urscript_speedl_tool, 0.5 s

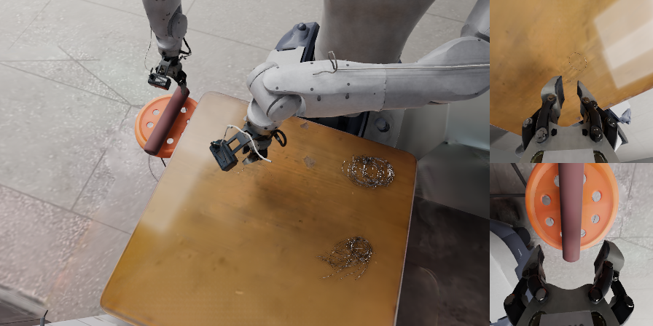R -272 946 700, -14 92 -37, -94 0 35, 97. L 9 740 338, -21 97 -12, -52 0 86, 23. Camera 816, 0 92 39, 100 0 0

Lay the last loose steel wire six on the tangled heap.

speedl(in_tool([0.000, 0.000, 0.000, 0.00, 0.00, 0.00]), a=5) # right
rq_move(58) # right
speedl(in_tool([0.016, -0.006, 0.076, 0.00, 0.00, 0.00]), a=5) # left
rq_move(207) # left
